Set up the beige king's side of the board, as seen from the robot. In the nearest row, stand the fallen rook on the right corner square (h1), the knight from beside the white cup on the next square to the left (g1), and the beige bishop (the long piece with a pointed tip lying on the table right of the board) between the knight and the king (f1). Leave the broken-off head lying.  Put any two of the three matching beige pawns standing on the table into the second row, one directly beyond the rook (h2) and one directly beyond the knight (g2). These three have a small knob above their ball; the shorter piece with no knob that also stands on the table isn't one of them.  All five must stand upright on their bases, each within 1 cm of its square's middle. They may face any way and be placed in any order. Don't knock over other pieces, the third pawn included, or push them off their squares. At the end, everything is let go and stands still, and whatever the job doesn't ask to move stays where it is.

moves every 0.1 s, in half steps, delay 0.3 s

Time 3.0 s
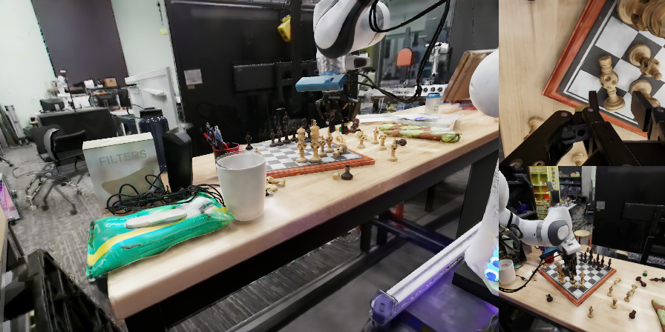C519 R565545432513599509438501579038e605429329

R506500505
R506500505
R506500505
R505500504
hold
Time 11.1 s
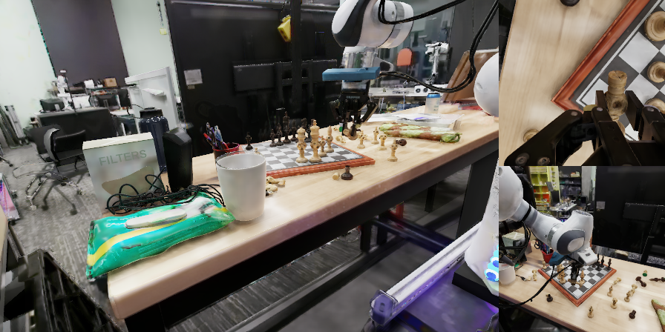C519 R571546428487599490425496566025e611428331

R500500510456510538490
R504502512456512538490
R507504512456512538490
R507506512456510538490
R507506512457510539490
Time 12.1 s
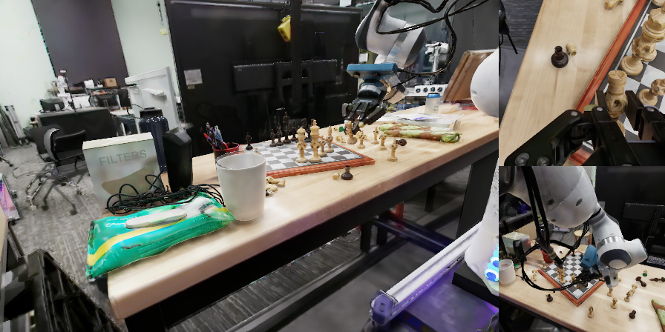C519 R572544429438564455438496578025e613432360

R509526513462506536490
R510534510467504529490
R506534508474502522490
R504526505481500514490
R502514503486498508490
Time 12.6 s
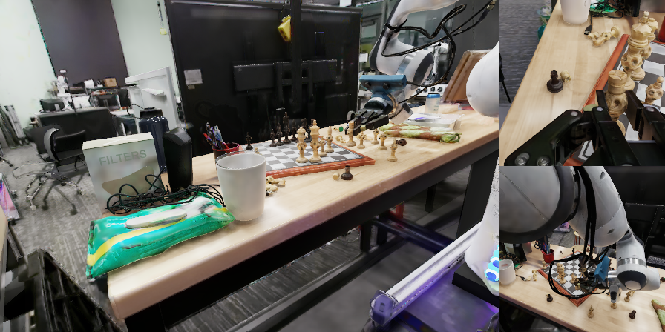C519 R573545431422536449444496583025e615439377

R503504500490498503490
R504500499490498500490
R503498498490498500490
R504500495490498500490
R504510495490498497490
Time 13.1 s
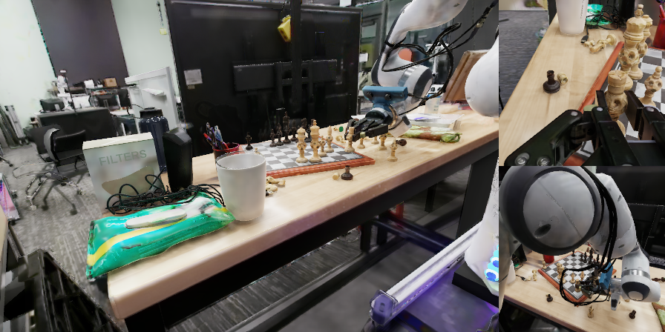C519 R573549432419526448445497584025e616444386

R503518498492498496490
R503522498493498498490
R502524499495498496490
R502524499
R502518499
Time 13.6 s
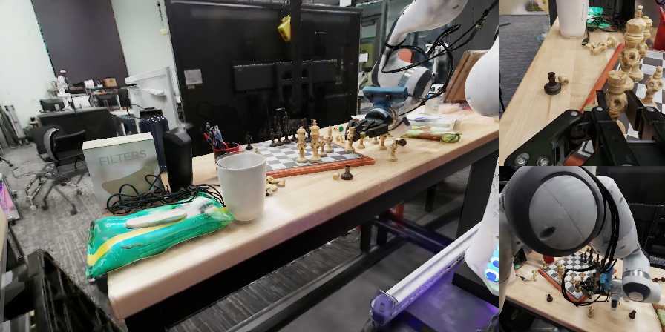C519 R574549432419524447445498584025e616445387

R502512499
R502508499
R502506499
R500506497
R500506497
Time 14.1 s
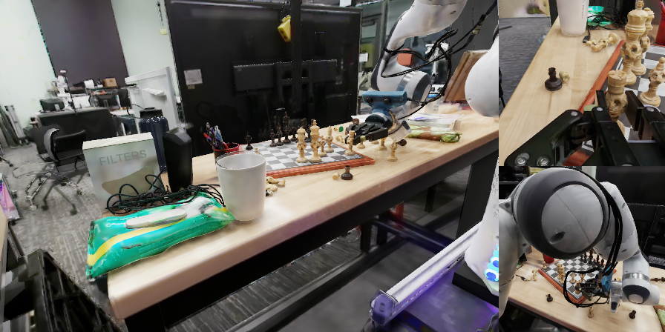C519 R574552431419523447445500584025e616447389

R500506497
R503506498
R504506499
R503504500
hold
hold
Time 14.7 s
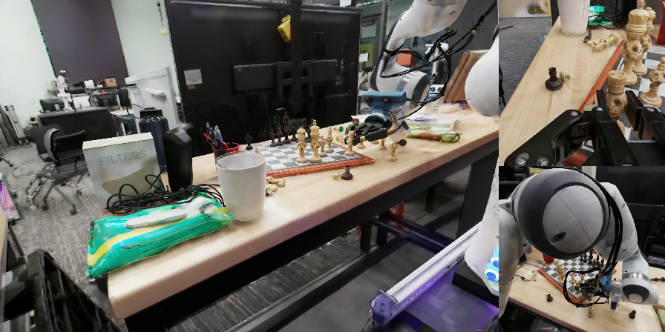C519 R574552431419523446444500583025e616447389

hold
hold
R500500500500500500514
R500498500500500500508
R500498500500500500508
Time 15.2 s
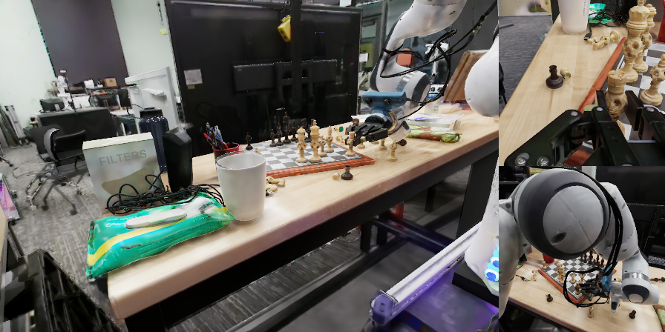C519 R574553431419524446444501583025e616447389

hold
hold
hold
R507488502
R512476506
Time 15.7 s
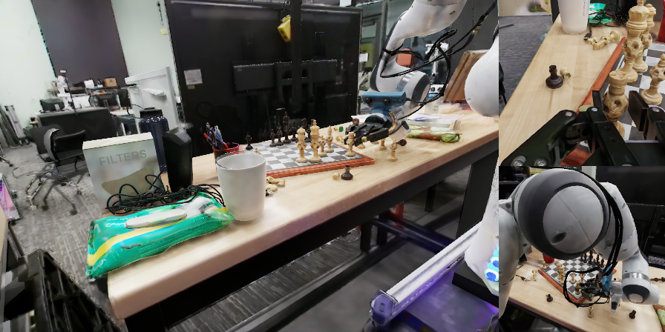C519 R574553431419524446444501583032e616447389

R526462518502500496500
R539446526504498492500
R549442536511496482500
R558442545516492471500
R559450546521492465500
R557458550525492459500
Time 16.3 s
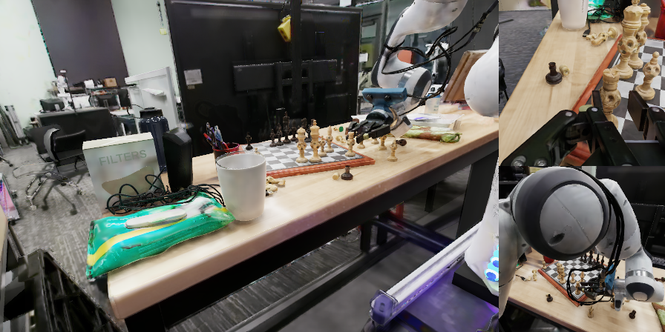C519 R577551435421528446444501583032e617446388

R551470549528492457500
R545478549528492457500
R541482546528492457500
R540484545528492457500
R542486544529492459500
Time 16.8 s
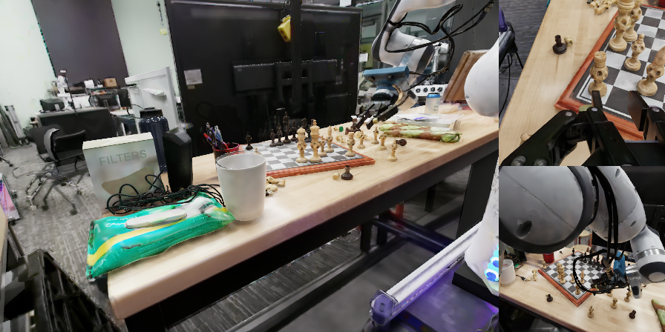C519 R589543445433553448441503580032e617441381

R542488544530492460500
R542488544532492462500
R542490544532492462500
R542492544533492464495
R544494542533492464495
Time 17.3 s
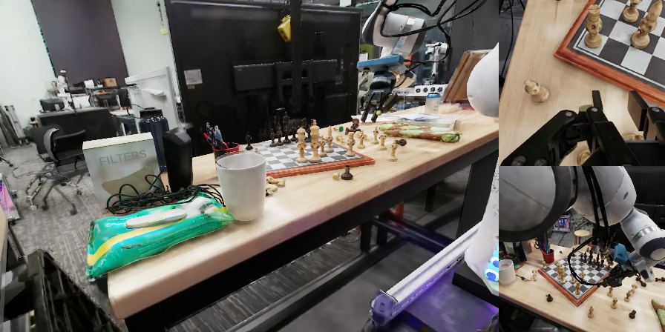C519 R598542456454579458438505578032e614437375

R544496542534492465495
R544500540535492467500
R542504536533494471500
R537506527527494475500
R531508519523496481500
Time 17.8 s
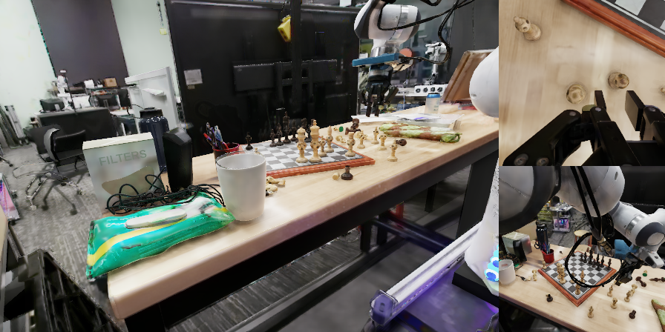C519 R607540469479595477435504576027e613435370

R522508506515496487500
R516512501510496490500
R512514496507496492500
R509516496506496495500
R509516496506498495500
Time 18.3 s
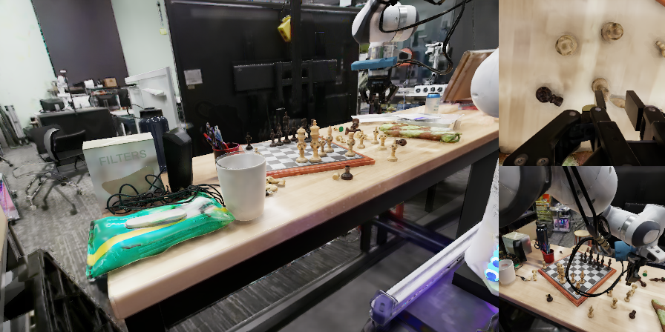C519 R614540478494600493434501575027e612434368

R511518495504498495500
R511518495504498495500
R509518496504496495500
R505518494
R503516490
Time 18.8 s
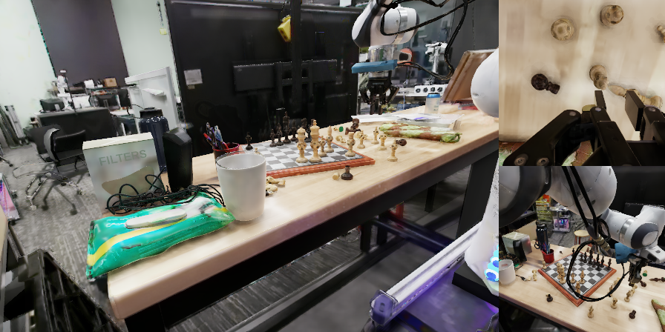C519 R616541481498600498434500575027e612434368

R501516487
R501516487
R501516484
R501516484
R501512487
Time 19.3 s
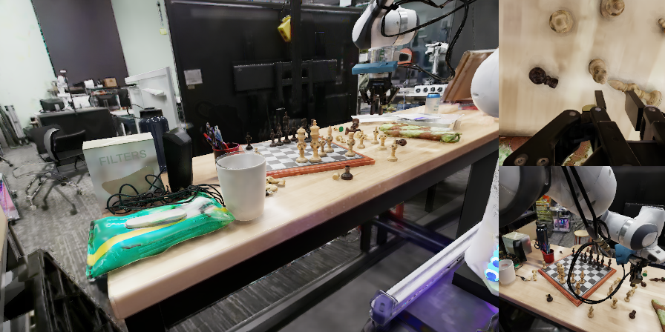C519 R617541482500600500433499574027e612434368

R498508491
R499502496
hold
hold
R502496499
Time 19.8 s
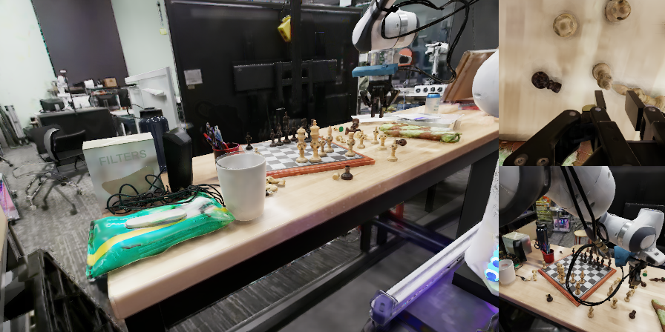C519 R617543480500600499433501574027e612434368

hold
hold
hold
hold
hold
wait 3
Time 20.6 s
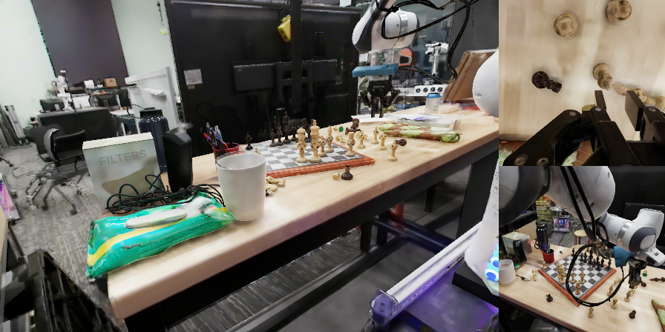C519 R617543480500600500432500574027e612434368

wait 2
R502514499
R502526499
R501540502
R501550504
R502552509
R500548510
R499540513
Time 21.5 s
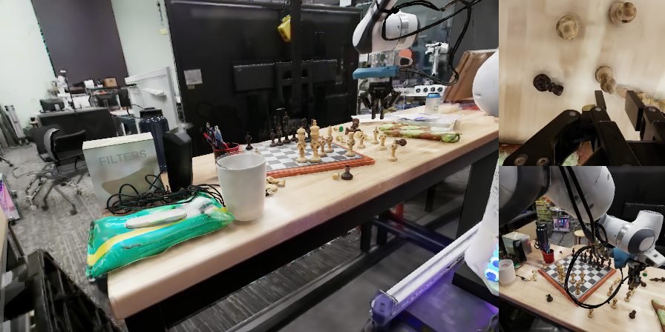C519 R617545479500600499432501573027e612434368

R498532514
R498526514
R497522512
R497516512
R495514511
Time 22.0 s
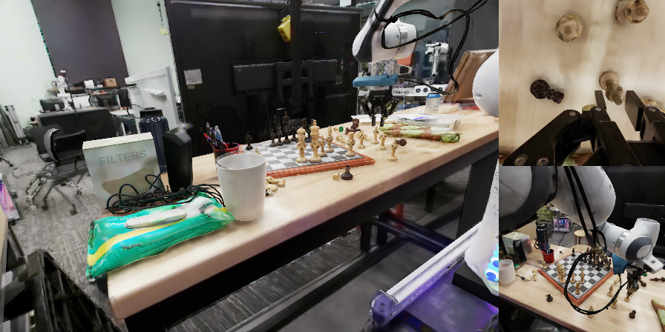C519 R618552479501600499432501573027e611435370

R495512511
R495512511
R495510511
R495510511
R496506508501502502473
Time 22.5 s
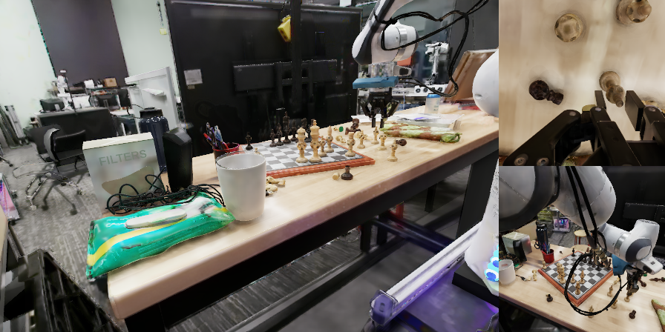C519 R618553479501600499432501573027e611435371

R496502508501502502473
R498498507501502502475
R498496504501502502484
R498488504500500500490
R500480503500500500490
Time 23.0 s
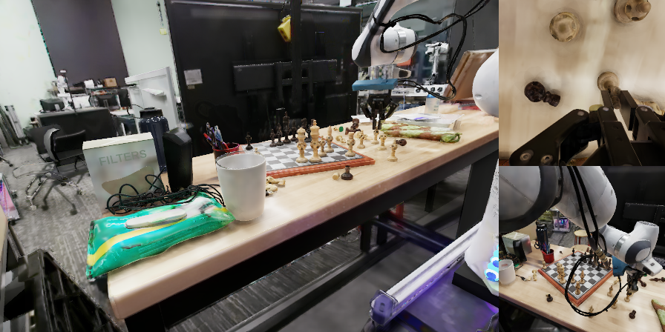C519 R617554480501600500432501574013e611436372

R498466501500500500490
R499454498
R498440491
R499428486
R500440480
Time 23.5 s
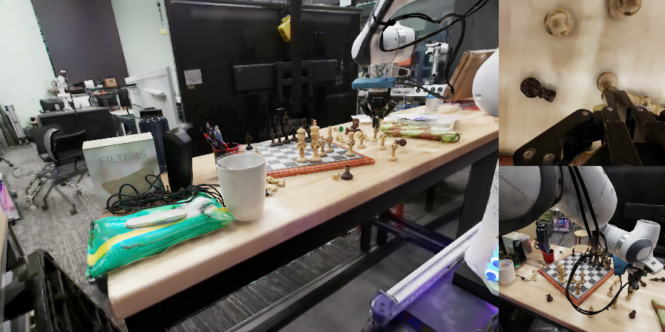C519 R617553482500600502433499574010e611436372

R502458479
R502476479493500498490
R503488480493500498490
R503492480493500498490
R504492485
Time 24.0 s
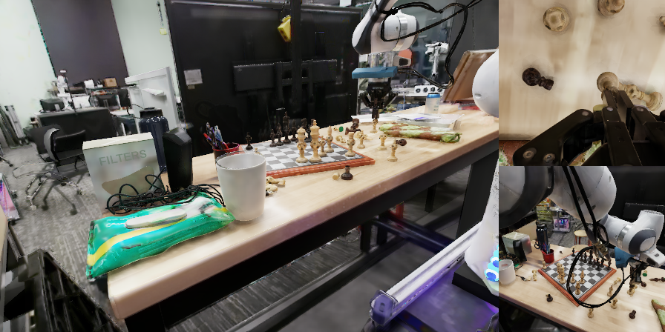C519 R617544483499600503433497574010e612434369

R505492489
R505492494
R503496498
hold
hold
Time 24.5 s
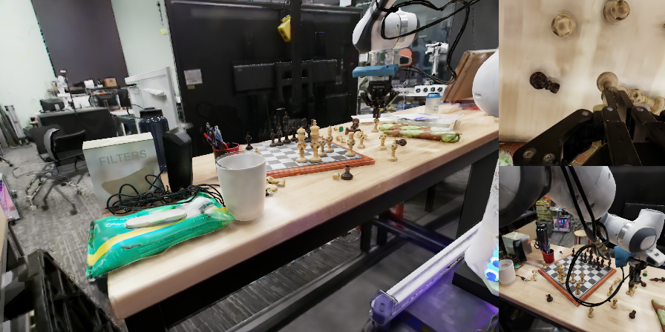C519 R617543480499600500432500574010e612434368

hold
hold
hold
R497490492
R495480484
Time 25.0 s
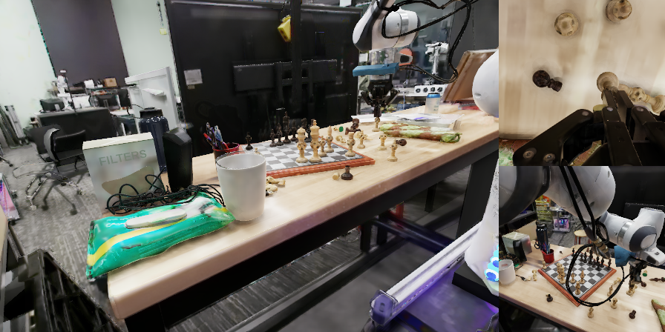C519 R617543480500600500432500574010e612434367

R484468462500494500490
R473460440502488499491
R460464422502480499491
R448470409503474498491
R440482405502468499491
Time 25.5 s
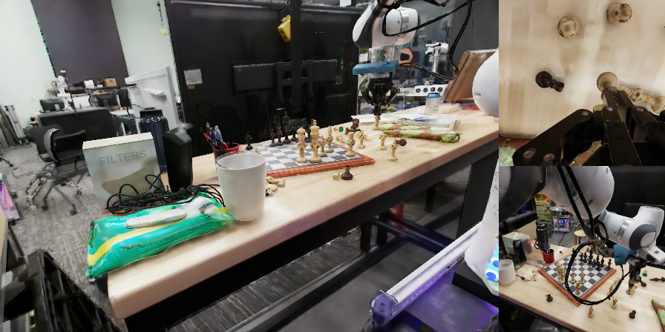C519 R617541478501600499432501573010e612433365

R436490406502464499490
R433500412502460499491
R431504416502458499491
R429510423503456500491
R426514430503454500491
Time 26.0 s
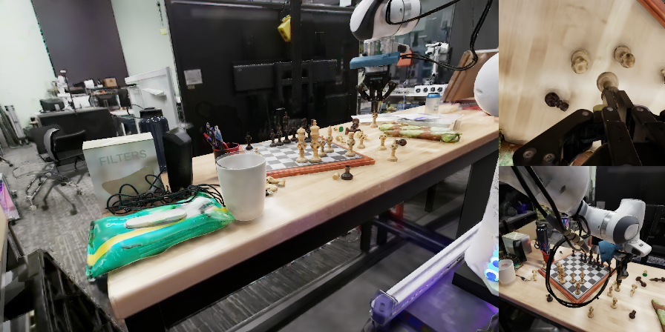C519 R607536465503600499422503562010e613429352

R425518438504456502491
R424520444506456501491
R423524450507460502491
R423526452505462504491
R445520469505472504491
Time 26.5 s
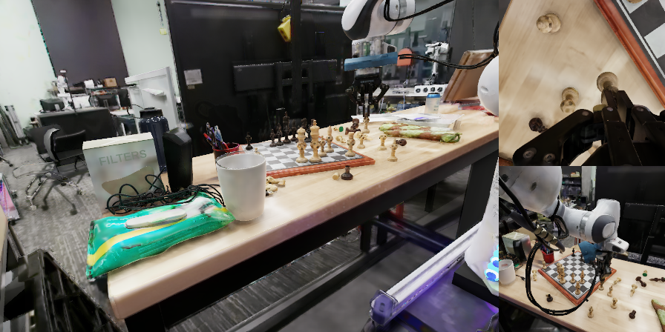C519 R593537452506600498409506542010e613428343

R449520475505478504491
R454520481506482505491
R454520481506484505491
R462518486505486506491
R468520491505490506491
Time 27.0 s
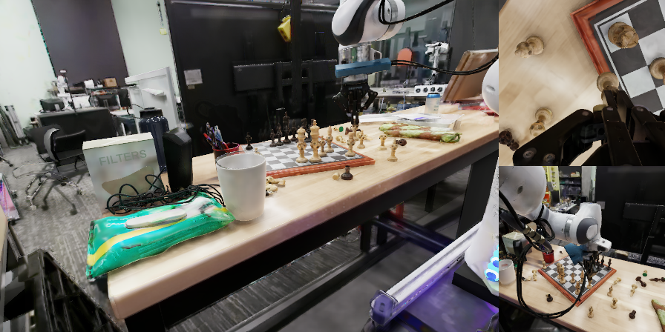C519 R581541444507600499404507527010e613428340

R476522495505494506491
R478524497505496506491
R479526498504496505491
R477526499504498505491
R477526502504498505491
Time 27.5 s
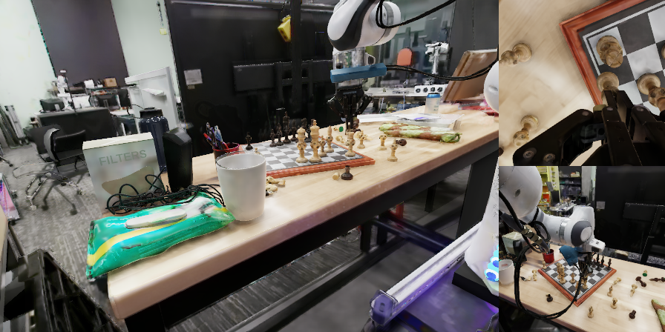C519 R577544442507600500403507522010e612428340

R477528502504498505491
R480524503504500505491
R484520505504500505491
R485514506504500505491
R488510507505500506491
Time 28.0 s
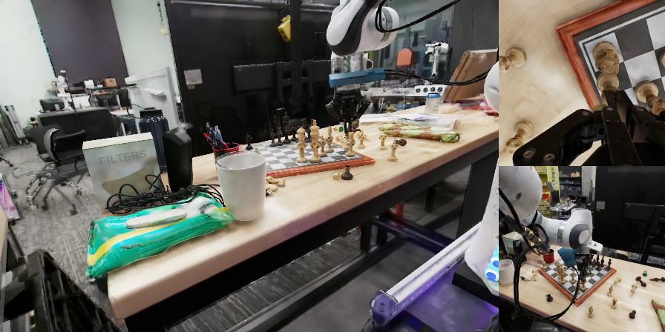C519 R575547440507600500402507521010e612428340

R488510507505500506491
R486510505504500505491
R490508503
R491506502
R494504502
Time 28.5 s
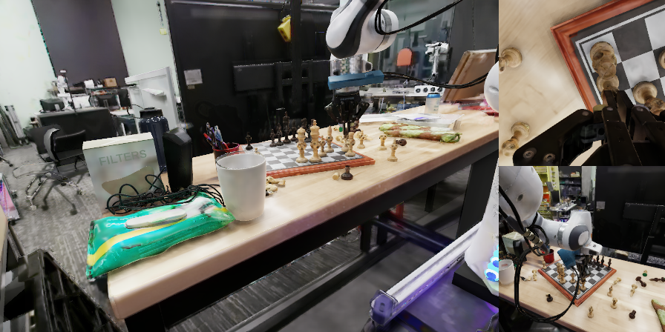C519 R574548441507600501402506521010e611428341

hold
hold
hold
hold
hold
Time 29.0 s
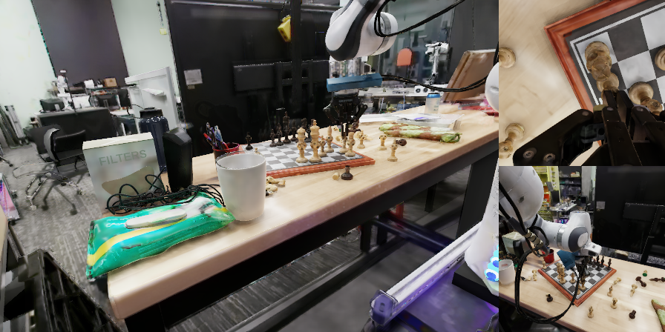C519 R573549441506600502402505521010e611428342

hold
hold
hold
R500498500500498500514
R500496500500498500509
R500496500500498500509
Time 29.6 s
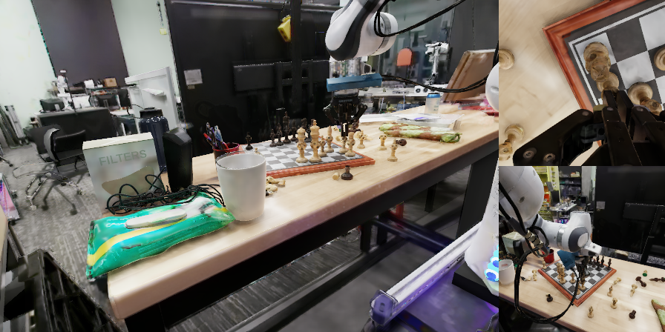C519 R573549441505600501402505521010e611428342

hold
hold
hold
R502482499
R500468500
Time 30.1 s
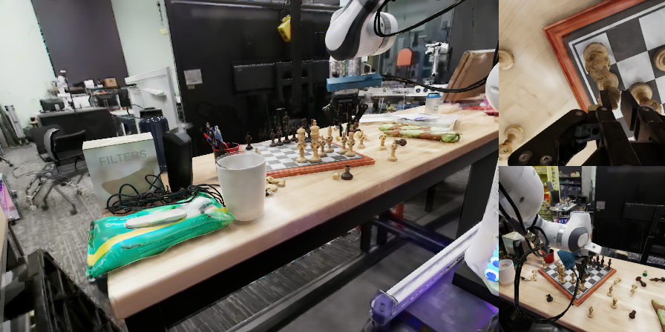C519 R573549441505600501402505521018e611428342

R515452497
R529440489
R555444477497500502500
R575450470497498502500
R590462464497496502500
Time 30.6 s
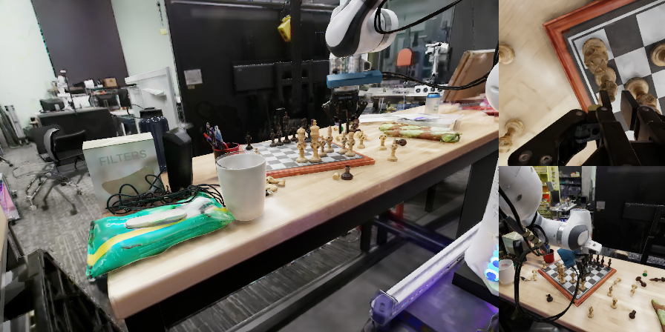C519 R573546442505600503402504520018e612428340

R597474456497496502500
R597486449497494502506
R594492446497494502506
R569496455498494501505
R564500456
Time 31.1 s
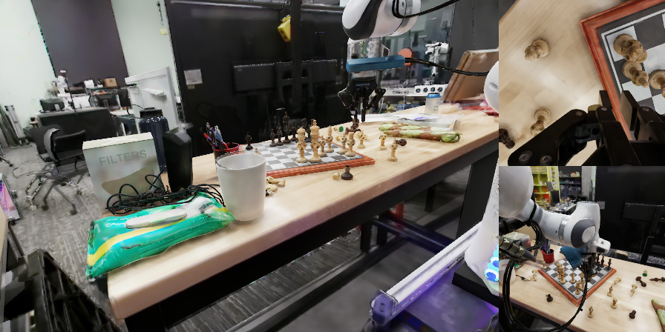C519 R585538440502600502402502518019e617428331

R559504459497496500500
R559506462
R551506468
R544508472496498495500
R538512474498498494500
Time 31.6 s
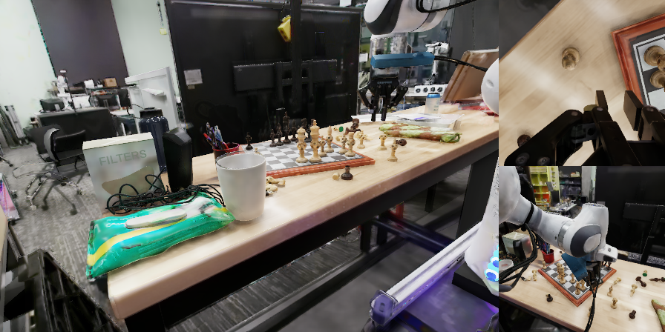C519 R597538434499600501401498515025e621430323

R537514476498498494500
R536514478498498494500
R536514481500498493500
R535512484500498493500
R534512485502498493500
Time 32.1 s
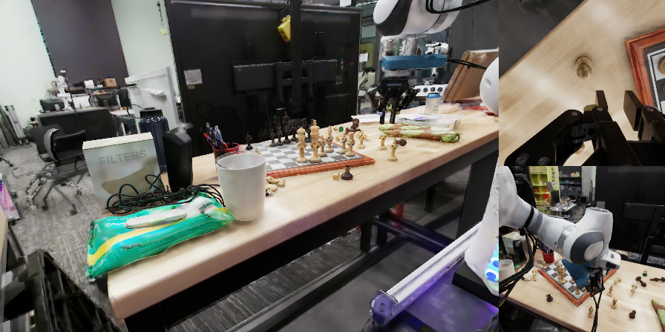C519 R601540431497600500401497514025e623430320

R532510486502498493500
R527506490502500493500
R524504495505500494500
R522502496505500494500
R520502497505500494500
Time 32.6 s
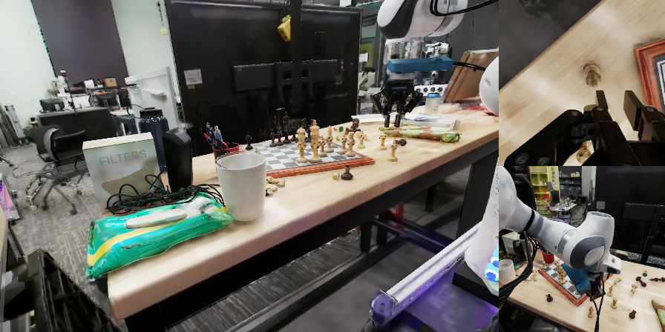C519 R603543429497600498401497514025e623430320

R522502496502500493500
R518500497504500495500
R512500499
R504500499
hold
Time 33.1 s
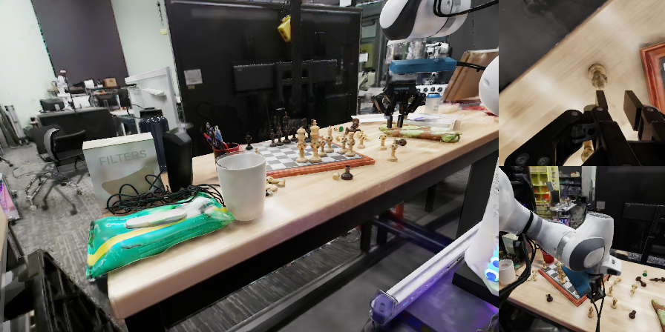C519 R605543428499600499401499513025e623431319

hold
hold
hold
hold
R498512501
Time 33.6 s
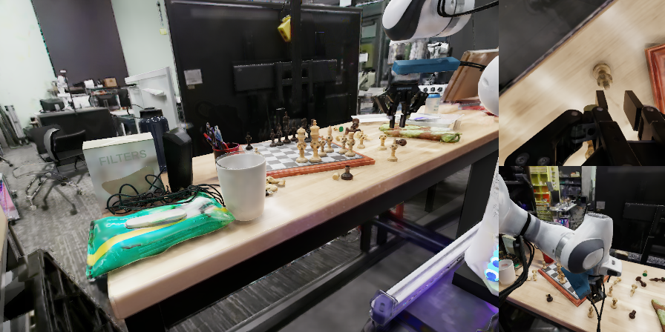C519 R607543428500600500401500513025e623431317

R500526503
R500540503
R501552502
R502552503
R502546503
R504536505
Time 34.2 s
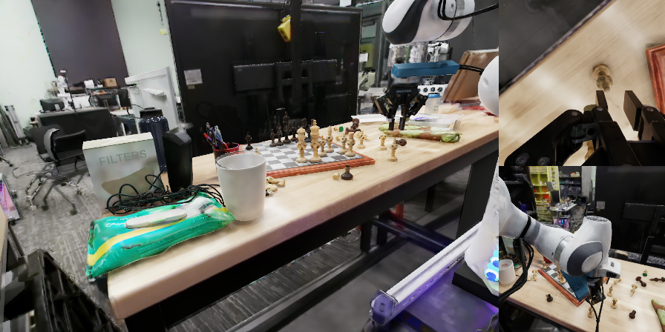C519 R606546428499600501401499513025e623431318

R505528506
R505522506
R505518504
R505514504
R505510504
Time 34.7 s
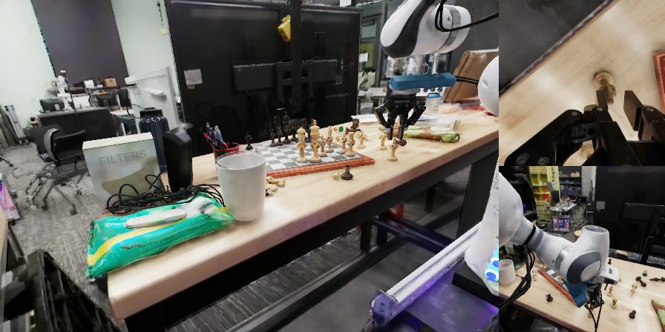C519 R606552428500600501401500513025e622430323

R505508504
R505506504
R505506504
R505506504
R502504503497500500476
R501500504497500500476
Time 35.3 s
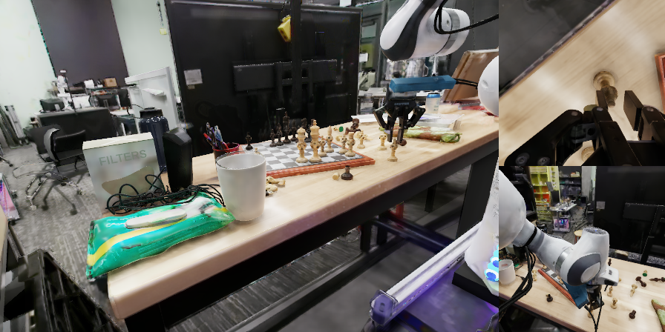C519 R606553428500600501401500513025e621429324

R501496504499500498478
R499494506500500500487
R498486504500500500491
R498480501500500500491
R499468498497500500491
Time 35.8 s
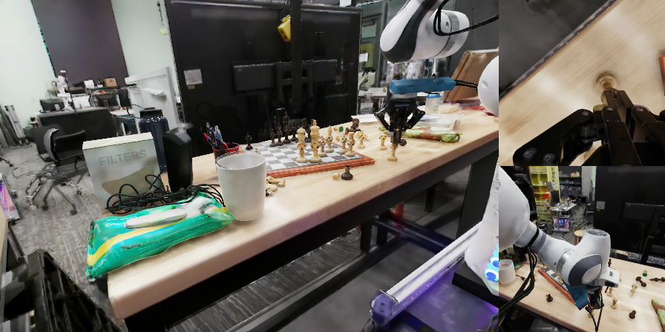C519 R607554428500600500401500514010e621429325

R498456494
R498440491
R496428488
R495440486
R494458482
